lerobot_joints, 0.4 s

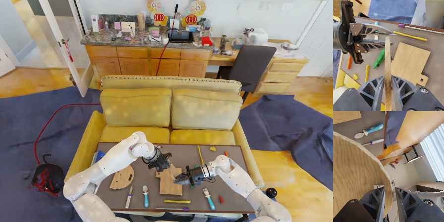R joints -40 -31 22 -95 -118 -16 -70, 320 -12 447, -26 93 -26, -91 -15 38, 14. L joints 13 -37 -26 -110 -12 -15 -81, 376 40 488, 1 -50 -86, -33 81 -48, 9. Camera -59 54 1451, 67 1 -74, 5 -100 3
{"right_j1.pos": -40.4, "right_j2.pos": -30.9, "right_j3.pos": 22.5, "right_j4.pos": -95.1, "right_j5.pos": -118.2, "right_j6.pos": -15.6, "right_j7.pos": -69.7, "right_grip.pos": 17, "left_j1.pos": 12.7, "left_j2.pos": -36.7, "left_j3.pos": -25.8, "left_j4.pos": -110.0, "left_j5.pos": -12.3, "left_j6.pos": -14.5, "left_j7.pos": -80.9, "left_grip.pos": 11}

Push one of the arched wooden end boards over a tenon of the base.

{"right_j1.pos": -40.3, "right_j2.pos": -30.9, "right_j3.pos": 22.4, "right_j4.pos": -95.1, "right_j5.pos": -118.1, "right_j6.pos": -15.6, "right_j7.pos": -69.7, "right_grip.pos": 0, "left_j1.pos": 12.7, "left_j2.pos": -36.6, "left_j3.pos": -25.8, "left_j4.pos": -110.2, "left_j5.pos": -12.2, "left_j6.pos": -14.5, "left_j7.pos": -80.6, "left_grip.pos": 30}
